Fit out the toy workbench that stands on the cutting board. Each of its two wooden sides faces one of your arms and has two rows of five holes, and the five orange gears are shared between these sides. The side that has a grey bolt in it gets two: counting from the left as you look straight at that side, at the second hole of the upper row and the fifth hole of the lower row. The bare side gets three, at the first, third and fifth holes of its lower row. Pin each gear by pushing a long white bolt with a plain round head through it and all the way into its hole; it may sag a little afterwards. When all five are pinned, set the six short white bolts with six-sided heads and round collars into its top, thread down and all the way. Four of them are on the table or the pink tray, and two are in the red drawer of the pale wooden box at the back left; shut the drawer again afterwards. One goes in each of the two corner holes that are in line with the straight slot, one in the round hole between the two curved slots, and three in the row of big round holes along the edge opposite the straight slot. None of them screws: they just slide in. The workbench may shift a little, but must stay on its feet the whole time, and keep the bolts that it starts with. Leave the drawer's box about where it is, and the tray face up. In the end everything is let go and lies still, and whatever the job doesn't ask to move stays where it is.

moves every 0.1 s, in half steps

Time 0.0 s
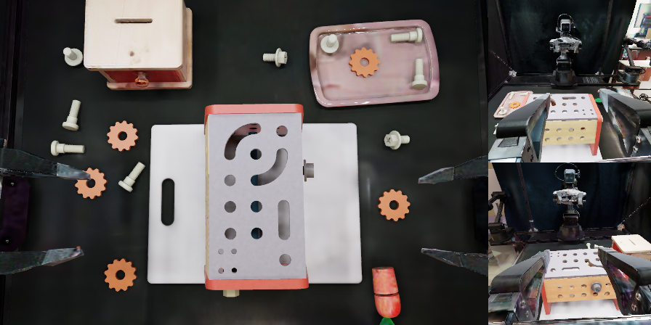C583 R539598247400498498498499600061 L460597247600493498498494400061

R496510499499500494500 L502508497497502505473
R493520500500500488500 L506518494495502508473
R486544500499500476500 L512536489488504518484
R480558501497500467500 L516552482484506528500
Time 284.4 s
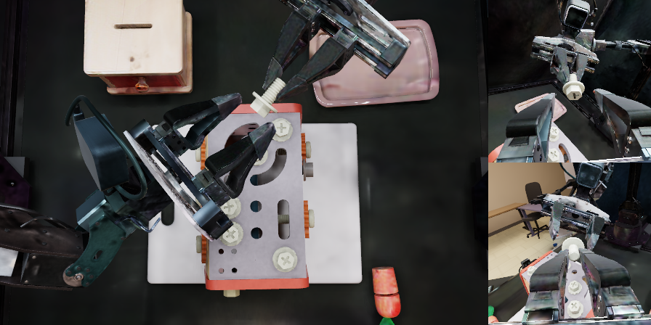C583 R503600276433502426427515567012 L501601272575496566557453433048

L515504507
L512506508
L509506504
L507506500
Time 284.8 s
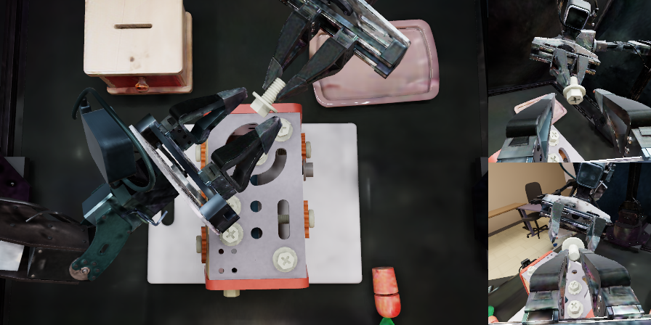C583 R503600276433502426427515567012 L502600274575496566557453433048

L506506499
L504506498
L504508498
L504508498501502503460
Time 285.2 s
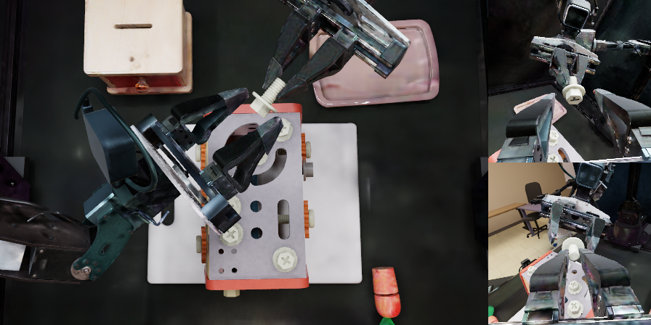C583 R503600276433502426427515567012 L502601274575496566557453433041

L503506499501502503460
L502502501500500500466
L501502498500500500471
L501502498500500500471
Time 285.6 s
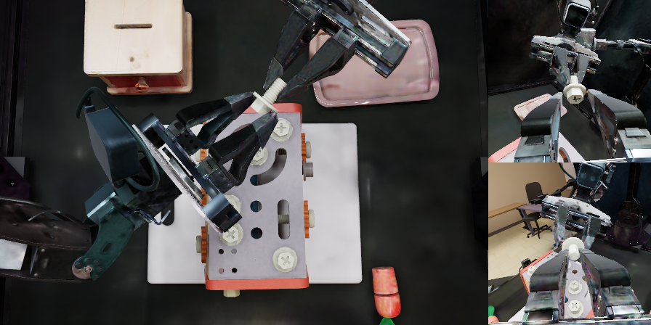C583 R504600276433502426427515566012 L503601274575496566557453433029

L500500500500500500471
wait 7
R499498502500500500520
R499498502500500500520
R499498502500500500515
hold
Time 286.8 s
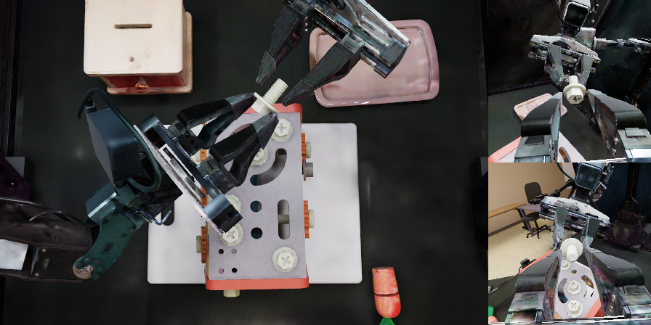C583 R503601277433502426427515567030 L503601274575496566557453432029

hold
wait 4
R509498508
R517496518
R525498528502502494500 L499500494
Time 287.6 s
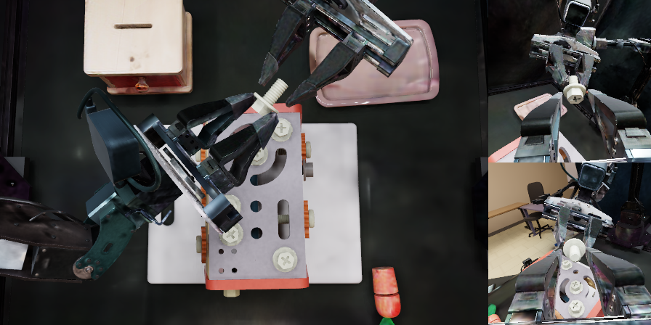C583 R505600277434502425426515565030 L503601274575496566557453432029

R531502537502506489500 L498502489497502501490
R522512524506510480500 L511506476491510499490
R514516504510514470500 L524506463486518496490
R506522487513516465500 L544500455480526494490
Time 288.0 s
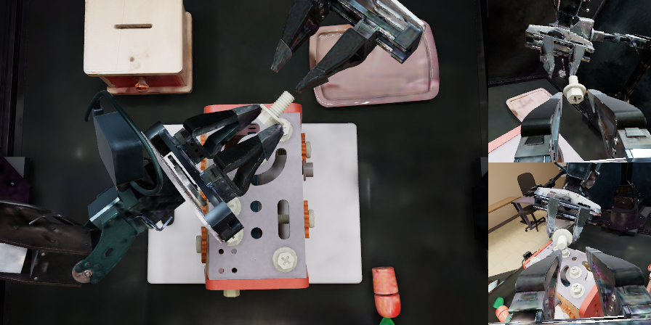C583 R507603281431514429433523570030 L505602270579499561552448432029

R505530474514518464500 L559496453476532494490
R506534468514518464500 L566496450473534497490
R511536469514520464500 L565498452472534499490
R520536473516524465500 L559494453473532501490
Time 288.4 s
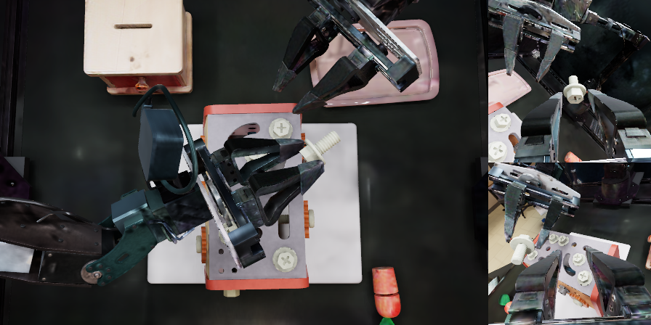C583 R508608276428535439448531579030 L516601260590505543536435433029

R525536473517526466500 L558494452473534501490
R531536475520528470532 L553492451473534504490
R537536476520530473532 L549492451472532506490
R546534477522532476519 L542492451473532509490
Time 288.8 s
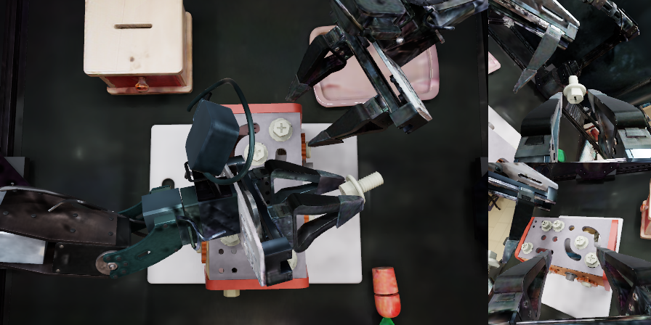C583 R513614272427553456469531590059 L525600251597513522524423440029

R551532476523532479500 L537490450472532510490
R561528473526532486500 L531492453474532514490
R571528472527534491500 L527492455475530517490
R575526465526530500500 L518494462477526516490
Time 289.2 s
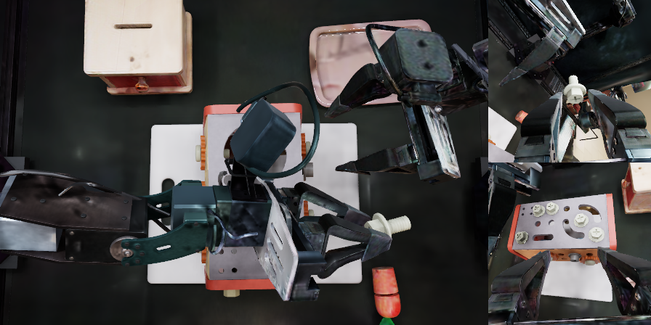C583 R524616266425563480490519598060 L530599241597524500520416449029

R573524464526524507500 L512496467479524517490
R562524471522518507500 L508494477483518515490
R555532467518512512500 L503498481484516518490
R555542459516510515500 L499498480486518522490
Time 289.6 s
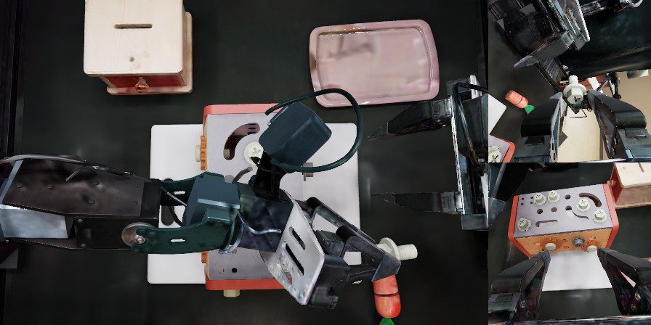C583 R534618259418558495499507600060 L531599236593533485524413457029

R545542465513506513500 L499500483488516518490
R529540471511502509500 L493502488488514523490
R519542479510500507500 L488506490483514530490
R510534488506500502500 L480508494484512535490
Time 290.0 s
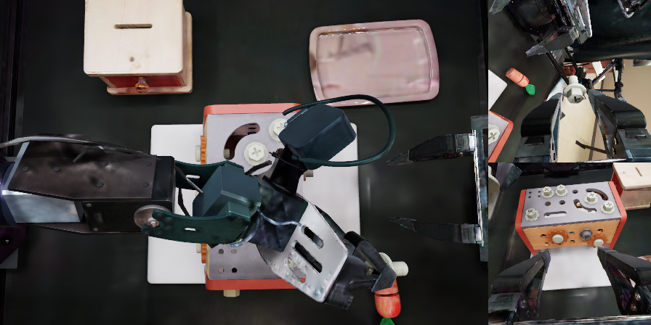C583 R539621253414550499499502600060 L529600233584546473535414462029

R505526496 L477510499488512537490
R503522507 L470514506488508540490
R502520508 L466516511490506541490
R502520508 L462516518492502542490
